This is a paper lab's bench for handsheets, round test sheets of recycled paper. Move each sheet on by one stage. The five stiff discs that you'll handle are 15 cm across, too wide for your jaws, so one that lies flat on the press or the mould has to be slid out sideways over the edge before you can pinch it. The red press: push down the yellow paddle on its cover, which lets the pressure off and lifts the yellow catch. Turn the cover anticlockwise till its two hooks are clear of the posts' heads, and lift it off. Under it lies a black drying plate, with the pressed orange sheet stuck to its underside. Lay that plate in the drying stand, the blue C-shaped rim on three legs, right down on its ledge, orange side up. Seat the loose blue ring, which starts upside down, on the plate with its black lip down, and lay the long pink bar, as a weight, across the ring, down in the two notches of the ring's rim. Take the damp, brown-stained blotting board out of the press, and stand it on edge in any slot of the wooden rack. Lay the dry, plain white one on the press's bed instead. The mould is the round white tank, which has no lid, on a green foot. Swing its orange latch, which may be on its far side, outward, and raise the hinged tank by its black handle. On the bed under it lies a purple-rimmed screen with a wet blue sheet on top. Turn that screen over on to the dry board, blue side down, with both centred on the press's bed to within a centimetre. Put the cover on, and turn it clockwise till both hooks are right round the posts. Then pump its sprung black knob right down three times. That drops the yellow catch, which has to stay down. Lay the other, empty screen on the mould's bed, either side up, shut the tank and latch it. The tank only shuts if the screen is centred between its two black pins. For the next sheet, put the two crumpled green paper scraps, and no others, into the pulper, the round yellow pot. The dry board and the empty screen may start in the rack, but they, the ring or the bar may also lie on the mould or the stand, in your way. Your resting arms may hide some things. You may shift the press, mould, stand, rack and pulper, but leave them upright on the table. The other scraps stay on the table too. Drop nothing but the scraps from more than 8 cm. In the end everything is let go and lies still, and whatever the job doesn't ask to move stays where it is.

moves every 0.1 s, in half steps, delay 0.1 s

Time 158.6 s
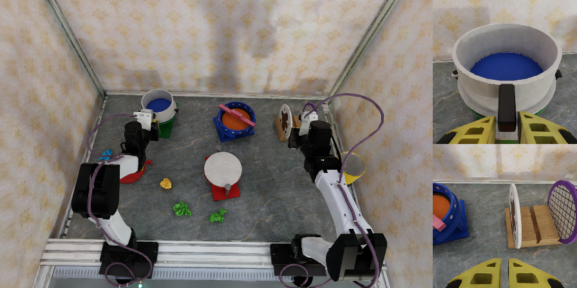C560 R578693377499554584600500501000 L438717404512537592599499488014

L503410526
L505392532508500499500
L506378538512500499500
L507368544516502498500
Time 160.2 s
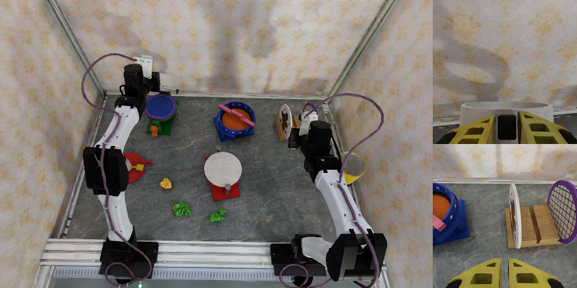C560 R578693377499554584600500501000 L442682439512535593599499488014

L509486571
L508494559
L507502548
L502506524
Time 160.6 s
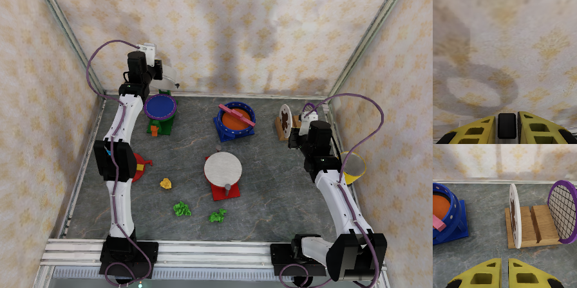C560 R578693377499554584600500501000 L444679451512534593599499488014

L501506510
L500508502
L500508502
L500508500
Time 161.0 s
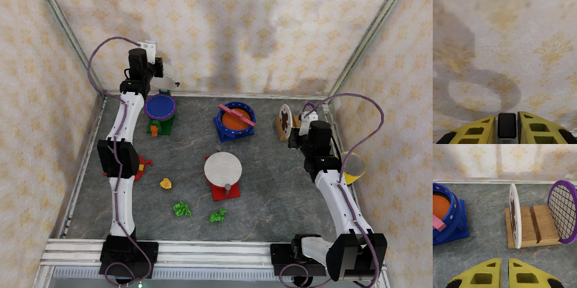C560 R578693377499554584600500501000 L444679453512534593599499488014

L500508500
L500508500
L500506500
L500506500
L500506500
L500506500
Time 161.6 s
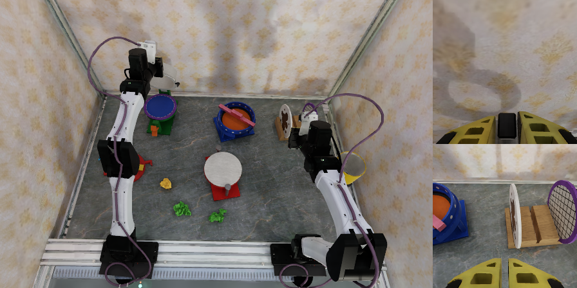C560 R578693377499554584600500501000 L444679453512534593599499488014

L500506500
L500506500
L500506500
L500506500
L500506500
L502506500
L500506500
L500506500
L500506500
L500506500
L500506500
L500506500
L500506500
L500506500
L500506500500500500490
L500506500
L500504496498500500490
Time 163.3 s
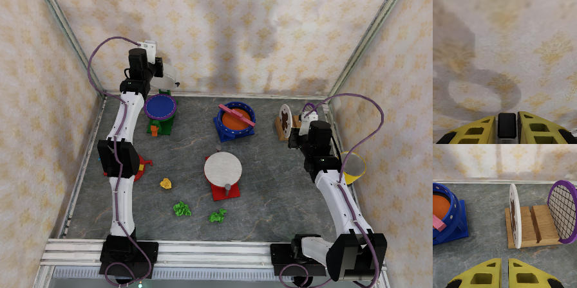C560 R578693377499554584600500501000 L444679453512534593599499488014

L499502490496500500490
L498500480492500501490
L495496472488500501490
L494496462484500502490
L493494454480500502490
L490496445478500502490
L489494437474500503490
L488496427472500505490
L490496423470500505490
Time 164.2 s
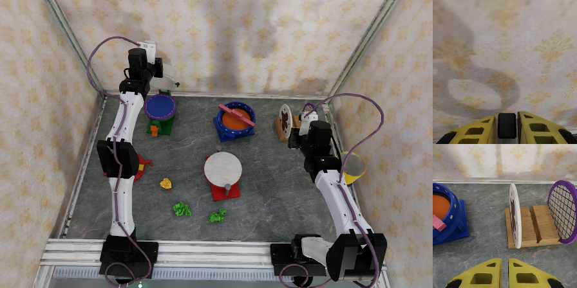C560 R578693377499554584600500501000 L444679452512536593599499488014

L490498421470500505490
L488500421470500503490
L488500425472500503490
L489500429474500503490
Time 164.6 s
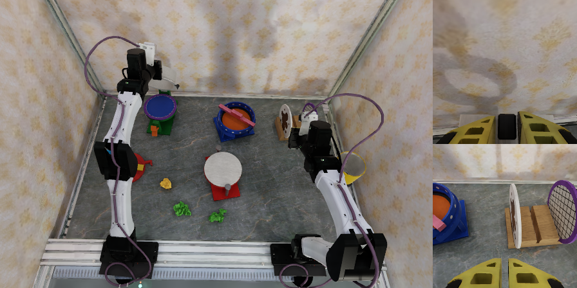C560 R578693377499554584600500501000 L443680447511542590599498488014

L491498437476502504490
L494498440478502502490
L494496444480502502490
L496496446480502502490
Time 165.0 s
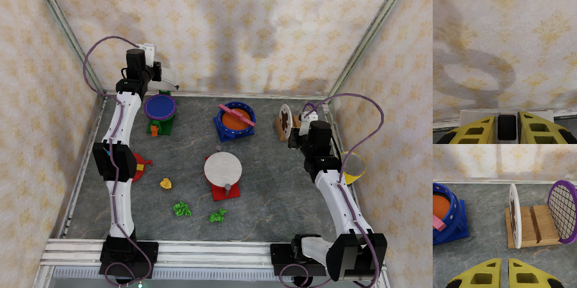C560 R578693377499554584600500501000 L443680446511544589599498488014

L496496446482502502490
L497496448482502502490
L497496452484502502490
L498494460486502501490
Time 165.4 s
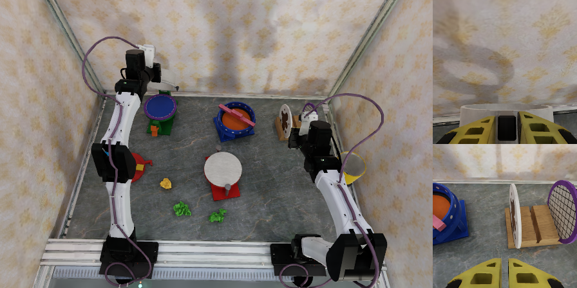C560 R578693377499554584600500501000 L443681443511547588599498488014

L498492466490502501490
L499490472492502501490
L500488478
L500488484
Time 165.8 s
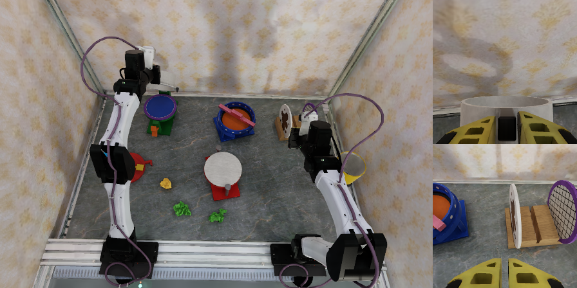C560 R578693377499554584600500501000 L443682441511551586599498488014

L501486488
L501486492
L501484494
L501484494
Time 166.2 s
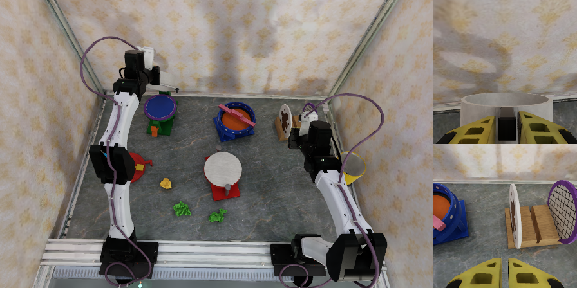C560 R578693377499554584600500501000 L442682440511552585599498488014

L501484494
L502484498
L502484498
L502484500
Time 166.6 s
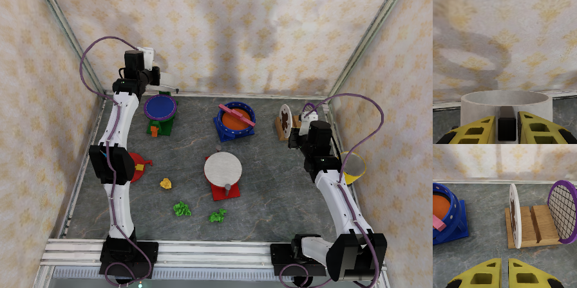C560 R578693377499554584600500501000 L442682439511553584599498488014

L502484500
L502484502
L502484502
L502484504
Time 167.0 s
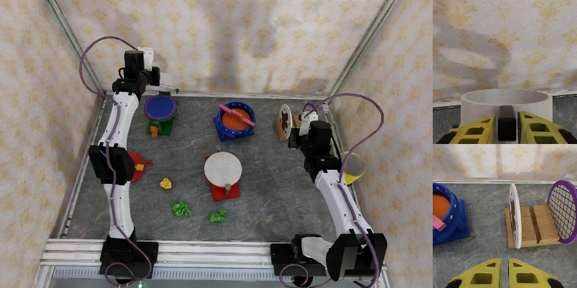C560 R578693377499554584600500501000 L442682438511554583599498488014

L502484504
L501488494510500499490
L500492484514500499490
L497500468522500498490
L496502462528500497490
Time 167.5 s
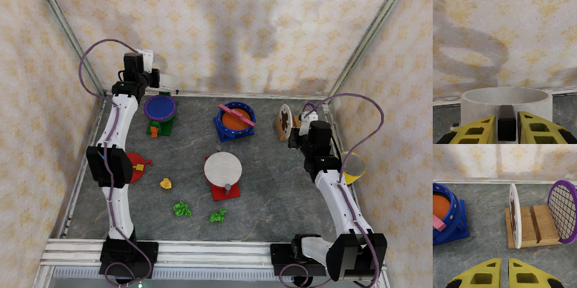C560 R578693377499554584600500501000 L442683435511553584599498488014

L494504462532500497490
L495504468534498496490
L493506473534498496490
L491506473534498496490
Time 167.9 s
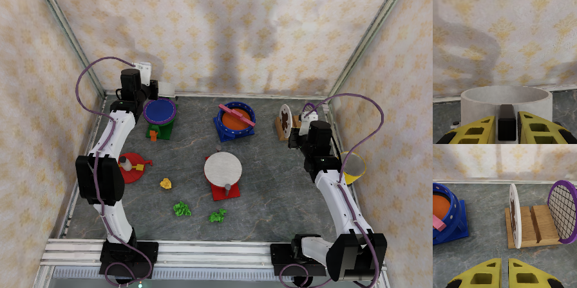C560 R578693377499554584600500501000 L442685426512544589599498487014

L491504471532498497490
L491502469530498497490
L491500469526498497490
L491496467524498498490
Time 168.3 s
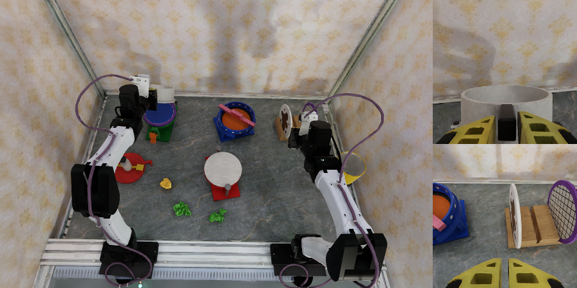C560 R578693377499554584600500501000 L441688418513535593599499487014

L489494467522498498490
L490492465520498498490
L488490465518496498490
L488488465518496498490
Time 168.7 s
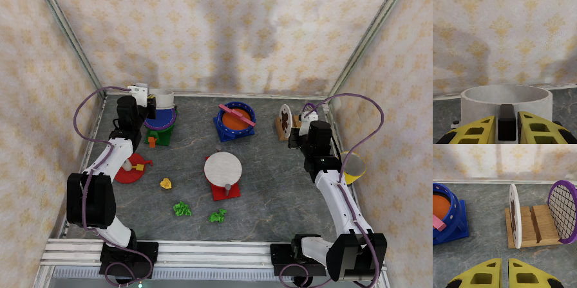C560 R578693377499554584600500501000 L440689411514530594599498486014

L487490467516496498490
L487490469516496498490
L488494481516496498490
L489498489516496498490
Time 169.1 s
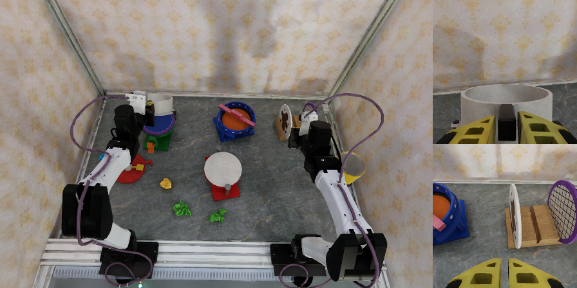C560 R578693377499554584600500501000 L440689403514529595599498486014

L490496501514496499490
L491494507514496499490
L491494509512496499490
L491494509512496499490
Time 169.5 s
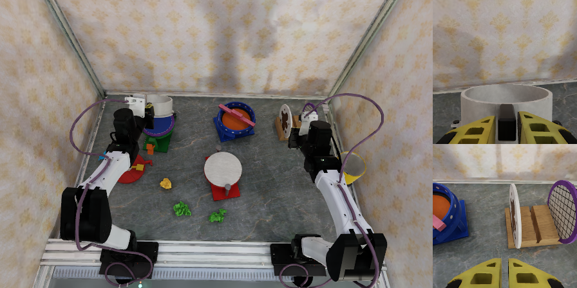C560 R578693377499554584600500501000 L440690402514528595599499486014

L491494509512496499490
L491494509512496499490
L491492509512496499490
L491490511512496499490
L491490511510496499490
